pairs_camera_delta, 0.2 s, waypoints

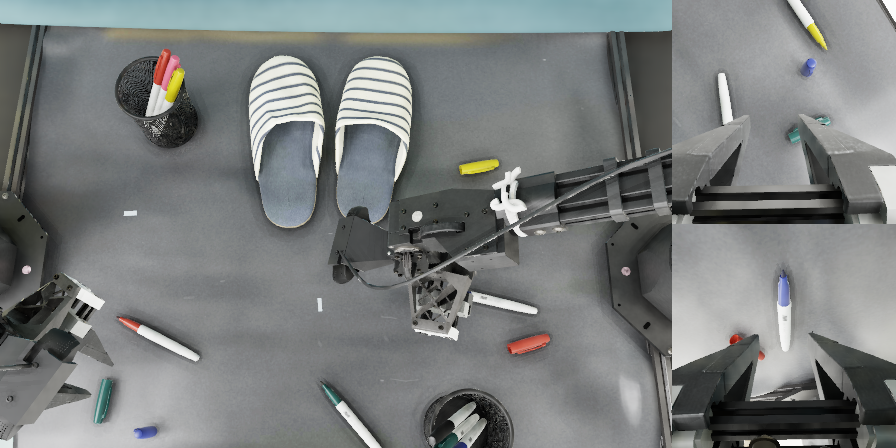R 158 76 731, 43 35 83, 24 -93 27, 33. L -260 161 635, 43 50 75, -54 81 -23, 32. Camera 784, -1 -28 -96

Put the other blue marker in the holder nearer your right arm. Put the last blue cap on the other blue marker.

R: position x=+0 y=+0 z=+0 rotation rx=-0.1 ry=-0.5 rz=-0.1 grip=+1 | L: position x=+8 y=+38 z=+0 rotation rx=+0.5 ry=+1.2 rz=+5.5 grip=+1
